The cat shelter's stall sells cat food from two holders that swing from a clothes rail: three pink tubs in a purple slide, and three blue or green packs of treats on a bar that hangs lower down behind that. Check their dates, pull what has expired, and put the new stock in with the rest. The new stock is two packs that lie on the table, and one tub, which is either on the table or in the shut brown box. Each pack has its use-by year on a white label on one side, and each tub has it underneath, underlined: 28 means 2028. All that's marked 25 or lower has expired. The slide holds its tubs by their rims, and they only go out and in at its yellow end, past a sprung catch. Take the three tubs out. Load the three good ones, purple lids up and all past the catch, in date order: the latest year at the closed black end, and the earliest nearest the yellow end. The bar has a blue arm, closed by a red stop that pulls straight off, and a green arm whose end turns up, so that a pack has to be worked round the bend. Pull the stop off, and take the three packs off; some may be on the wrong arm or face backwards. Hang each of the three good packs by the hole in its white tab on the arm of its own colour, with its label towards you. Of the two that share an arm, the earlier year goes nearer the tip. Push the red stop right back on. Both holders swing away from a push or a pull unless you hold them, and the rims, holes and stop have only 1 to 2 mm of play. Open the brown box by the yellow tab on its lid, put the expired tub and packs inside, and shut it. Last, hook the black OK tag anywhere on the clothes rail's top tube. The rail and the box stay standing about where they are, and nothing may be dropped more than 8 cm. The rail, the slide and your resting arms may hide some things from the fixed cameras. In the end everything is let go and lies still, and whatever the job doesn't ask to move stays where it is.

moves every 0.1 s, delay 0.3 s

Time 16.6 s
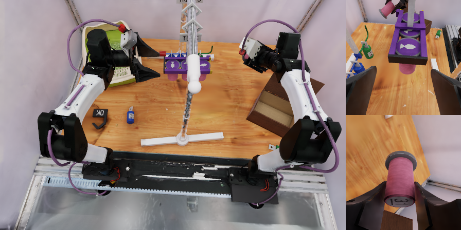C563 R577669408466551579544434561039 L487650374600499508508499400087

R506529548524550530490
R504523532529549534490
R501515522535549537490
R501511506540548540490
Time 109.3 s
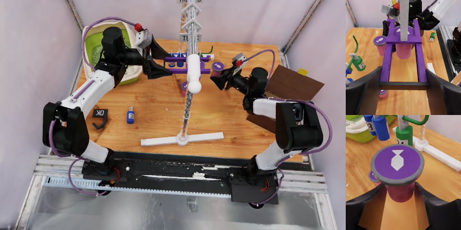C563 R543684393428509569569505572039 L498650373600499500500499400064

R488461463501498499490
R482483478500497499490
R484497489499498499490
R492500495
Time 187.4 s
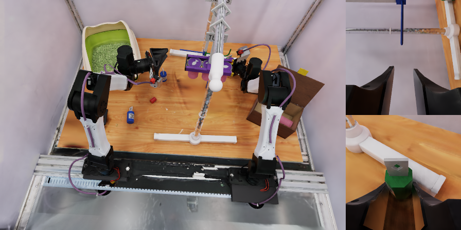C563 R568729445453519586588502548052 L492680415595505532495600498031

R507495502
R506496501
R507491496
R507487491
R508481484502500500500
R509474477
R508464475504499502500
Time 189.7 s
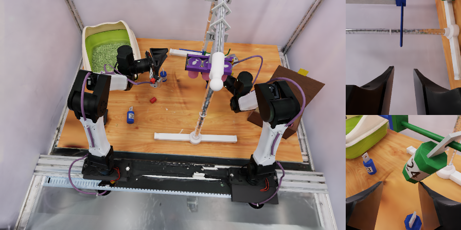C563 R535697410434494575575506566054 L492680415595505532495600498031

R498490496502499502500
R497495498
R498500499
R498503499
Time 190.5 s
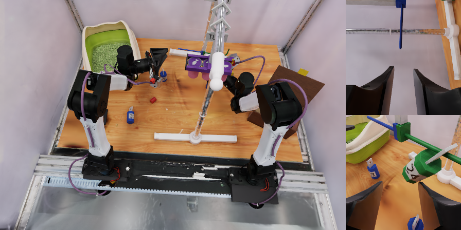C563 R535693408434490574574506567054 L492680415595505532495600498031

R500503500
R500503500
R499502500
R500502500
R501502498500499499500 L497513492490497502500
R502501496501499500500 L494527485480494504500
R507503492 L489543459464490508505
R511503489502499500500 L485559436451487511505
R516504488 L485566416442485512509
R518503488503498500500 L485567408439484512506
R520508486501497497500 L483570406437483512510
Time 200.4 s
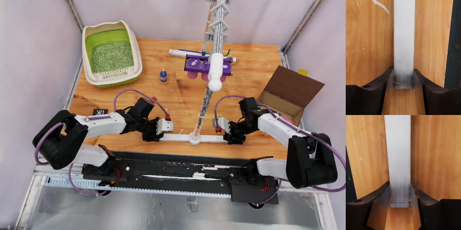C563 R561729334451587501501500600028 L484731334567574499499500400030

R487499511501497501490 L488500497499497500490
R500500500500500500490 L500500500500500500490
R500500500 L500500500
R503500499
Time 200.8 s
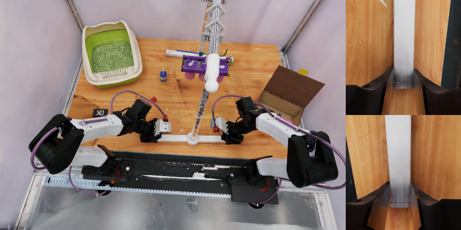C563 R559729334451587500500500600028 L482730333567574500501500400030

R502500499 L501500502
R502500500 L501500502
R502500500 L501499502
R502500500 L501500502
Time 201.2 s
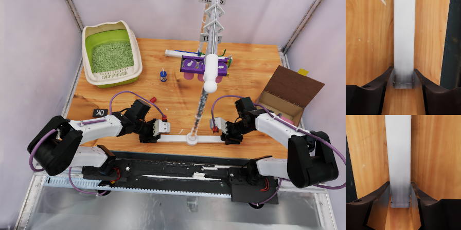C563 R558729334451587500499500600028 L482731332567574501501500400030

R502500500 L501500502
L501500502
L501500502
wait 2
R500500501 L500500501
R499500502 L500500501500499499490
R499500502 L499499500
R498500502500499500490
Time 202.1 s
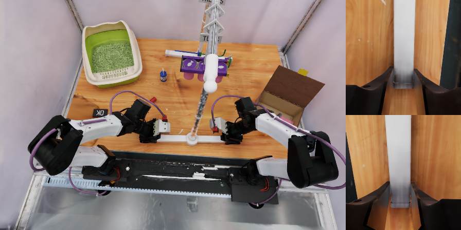C563 R558729334451587500499500600028 L482731332567574500501499400030

R498500503 L499499499500498499490
R498500503 L498500499
R497500504500498500490 L497500498
R496500505 L496500498500497500490
R495500506 L495500497500497500490
R494500506500497500490 L494500496500496500490
R493500507500497500490 L493500496500496500490
R493500507500496500490 L492500496500496500490
R493500507500497500490 L492500496500496500490
R493500507500497500490 L492500497500496500490
R492500507 L492500497500496500490
R492500507 L492500497500497500490
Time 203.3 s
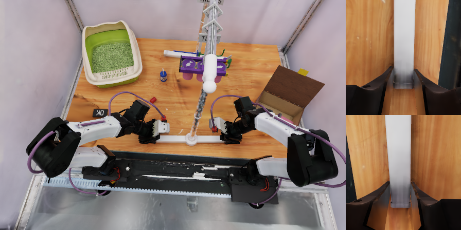C563 R557729334451587499498500600028 L481731332567574501503499400030

R492500507 L492500498500497500490
R492500508500498500490 L492500498500497500490
R492500508 L492500498500497500490
R492500508500497500490 L491500498500497500490
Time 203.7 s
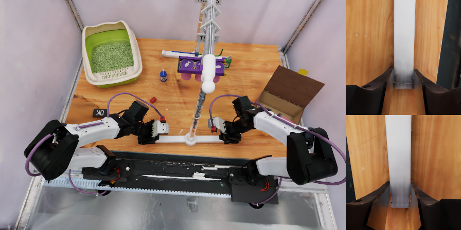C563 R556729334451587498496500600028 L480731331567574502504499400030

R492499507 L492500498500497500490
R492500507 L492500497500497500490
R492500507 L492500497500497500490
R492500507 L492500497500497500490
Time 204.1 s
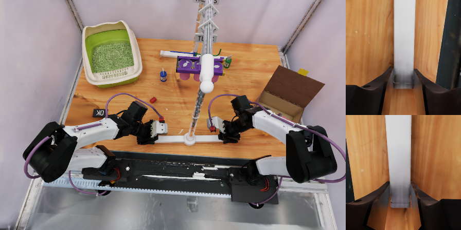C563 R555729335451587497495501600028 L479731331567574503505499400030

R492500507 L492500497500497500490
R492500507500498500490 L492500498500497500490
R492499507 L492500498500497500490
R492499507 L492500498500497500490
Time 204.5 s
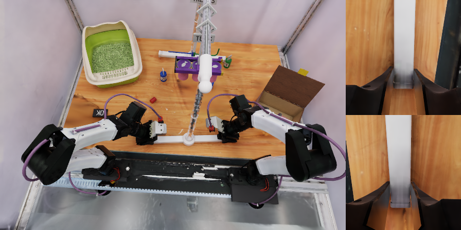C563 R554729335451587497494501600029 L478731330567574503506499400030

R492500507500498500490 L492500497500497500490
R492499507 L492500497500497500490
R492499507 L492500497500497500490
R492499507501498500490 L492500497500497500490
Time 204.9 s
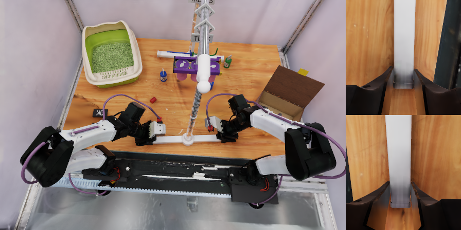C563 R553729335451587496493501600029 L477731330567574504507499400030

R492500507 L492500497500497500490
R492500507 L492500497500497500490
R492499508501498500490 L492500497500497500490
R492499508 L492501497500497500490
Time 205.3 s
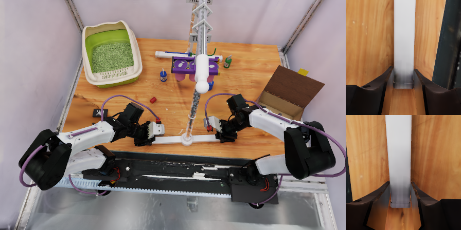C563 R552729336451587495492501600029 L476731329567574505508499400030

R492499508 L492500498500497500490
R492499508501498500490 L492500498500497500490
R493499508 L492501498500497500490
R493499508 L493501497500497500490
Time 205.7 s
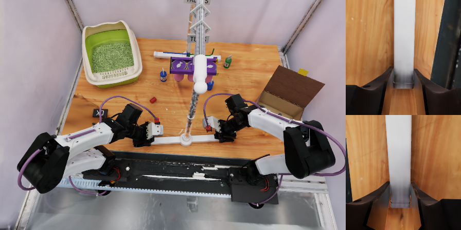C563 R551729336451587495491501600029 L475731329567574505509499400030

R493499507501498500490 L493501497500497500490
R493499507 L493500497500497500490
R492499508 L492501497500497500490
R492499508501498499490 L493500497500497500490
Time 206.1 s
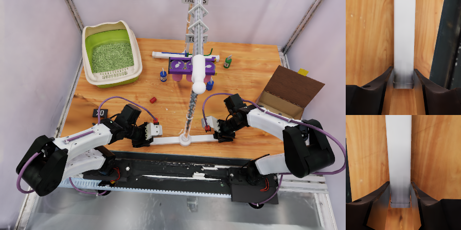C563 R550729336451587494491501600029 L474731328567574506510499400030

R493499508 L493500498500497500490
R494499508 L494500499500497500490
R494499507 L495500499
R495499507501498499490 L495501499
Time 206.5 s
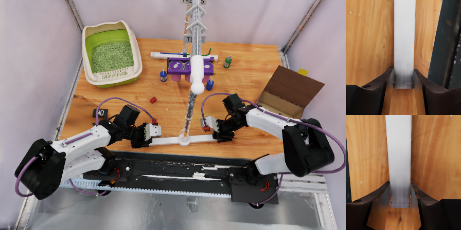C563 R549729336451587494490501599029 L473731328567574507511499401030

R495499507 L495500499
R495499508 L495500499
R496499508 L496500500
R497499507 L498501500
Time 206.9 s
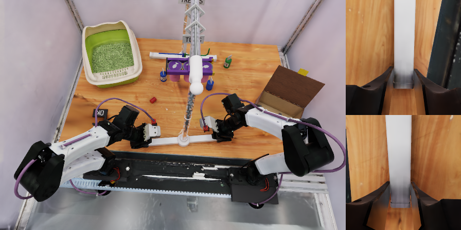C563 R548729336451587494489501599029 L472730327567574507511499401030

R499499505 L499500501
R499499504
R500499503 L501500501
R500499502501501500490 L501500501501501500490
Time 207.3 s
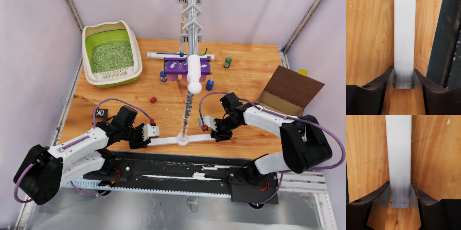C563 R547729337451587493487501599029 L471730327567574508513499401030

R501499500 L502500502
R502499499500502500490 L502500503501502500490
R502500499 L502500503
R502500498 L502499504
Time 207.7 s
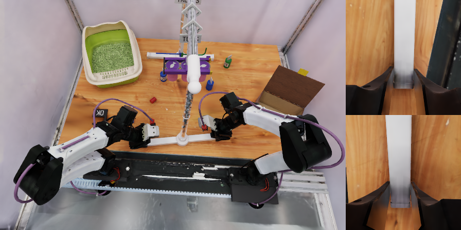C563 R547729337451587493487501599029 L471731327567574508513499401030

R502499498 L502498504
R502499498 L502498504
R502500498 L503498504
R502500498 L502498504
R502500498 L502498503
R502500497 L502498503
R501500497 L502498502
R501500497 L502498502
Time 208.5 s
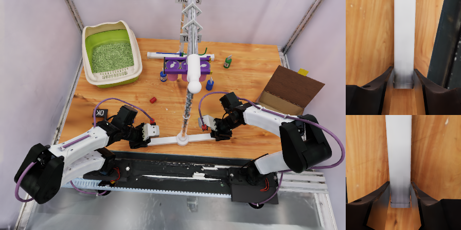C563 R547729337451587493488501599029 L471731328567574508513499401030

R500500498 L502498502
L502498502
L501498502
L501499502
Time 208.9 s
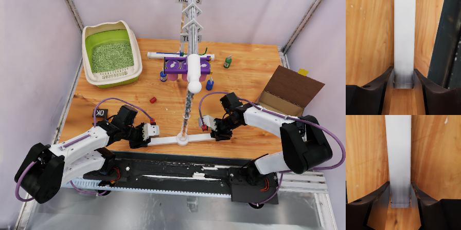C563 R547729337451587494488500599028 L471731328567574508513499401030

L501499502
hold
L501499502
L501499502
L501499502
L501499502
L501499502
R500500499500501500529 L501499502501501500526
R500500499500501500529 L501499502501501500526
R500500499500500500525 L501499501500500500523
R498501499 L497503494495497501500
R498501499 L495507489492497502500
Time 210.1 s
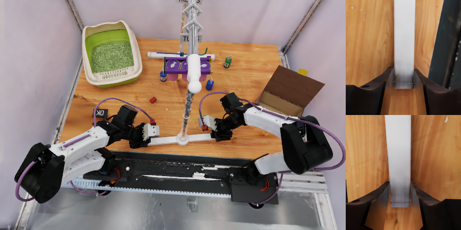C563 R548729337452587495489500599043 L472730329567573509511502401043

R497501499 L495507489492497502500
R497501499 L495507490493497502500
R497501499 L495506491494497502500
R498501499 L496505493495498501500
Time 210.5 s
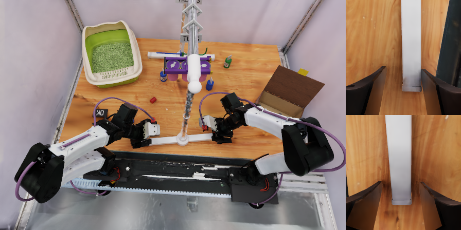C563 R548729337453588495490500599056 L473729331569572511509506401055

R498500500 L497504494497499501500
R498500500 L498503496
R501496495498499501500 L494501491496501502500
R504493490496498500500 L490501485494503503500
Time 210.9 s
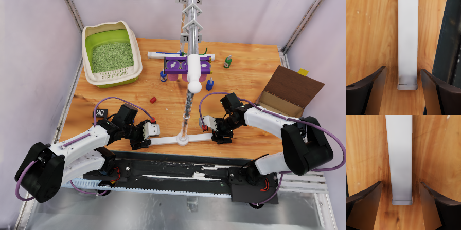C563 R548729337453588494490501599056 L472729329567573509511502401055

R509479490496498500500 L485487484495504502500
R511464492497498501500 L485471487498506500500
R504447514503502508500 L495447512511509494500
R497438529507506514500 L505433534520511490500
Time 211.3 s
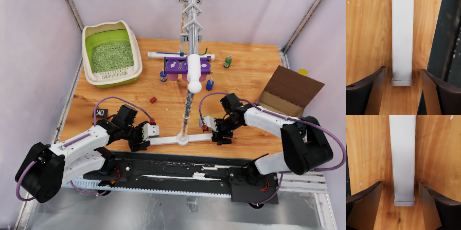C563 R549729334453588490489505599056 L469731325564577504513495401055

R486443552511512524500 L520429565533515486496
R477449568515516531500 L533431588543518484500
R472454578516519535500 L541435601550521484492
R468455587518521538500 L545432609556522483495
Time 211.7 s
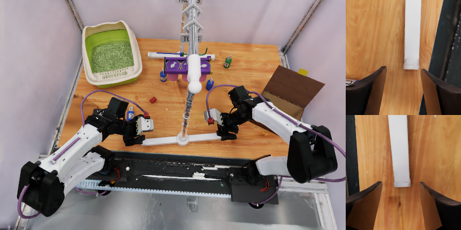C563 R550715341444583498496500600056 L468714335569571515511510401055

R468450591519523539500 L543426610561521484492
R470444593521524540500 L540422608563521485500
R473443587521524541500 L536420600566520487493
R476445581520523541500 L532422594567519489500
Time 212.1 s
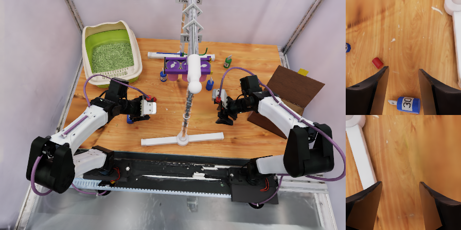C563 R544708361424562521520491598056 L478704362580555525500541409046

R479448577518524541500 L527429583566517492493
R481447578519525542500 L522433574566516493495
R481452576518526541500 L517441563562514495493
R483457575516527540500 L512449553558512496500
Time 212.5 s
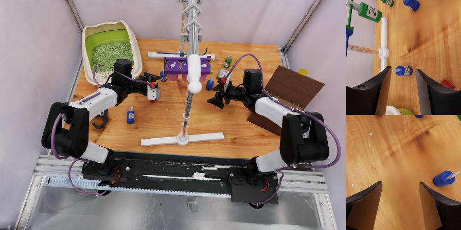C563 R538702379417537542541490591056 L486693388588535533495575434039

R482467564513523533500 L508463540545509498500
R482473554512518526500 L505474531534506499500
R489462541514513518500 L503476518524504499500
R497453530516510513500 L502477510518503499500
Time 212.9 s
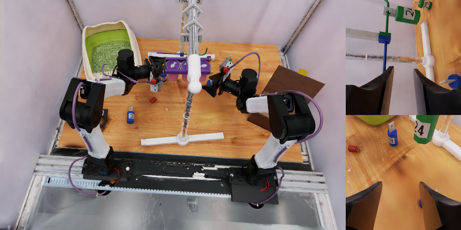C563 R533704397421512560561503579056 L491686410593514534494597478032

R501454521514508509500 L501477504514502499500
R501462516512506506500 L501478504513502499500
R501468514510506505500 L500480504511501499500
R501469514510505504500 L500481504510501500500
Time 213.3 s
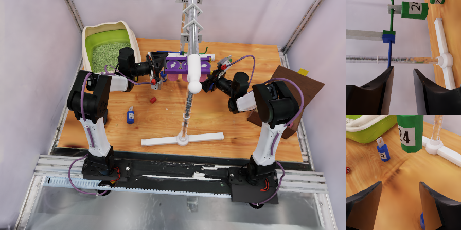C563 R529703404425501566566508575056 L492685414594509532494599489032

R501472512509505504500 L500486504508500500500
R500479507507503503500 L500492502505500500500
R500488502504502501500 L500497501
R500494500
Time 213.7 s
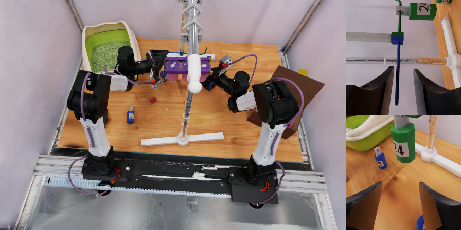C563 R530698407427496569568506573056 L492680415595506532495600497032

R500496499
R500497499
R500498499
hold
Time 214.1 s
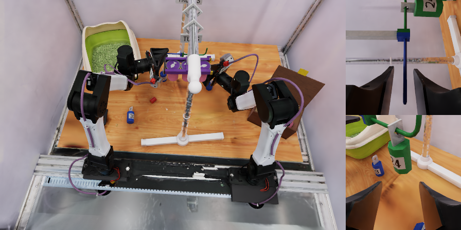C563 R530696408429493570570504571056 L492679415595505532495600499032

R500503499
R500504499 L500502500
R500504499 L500502500
R500504499
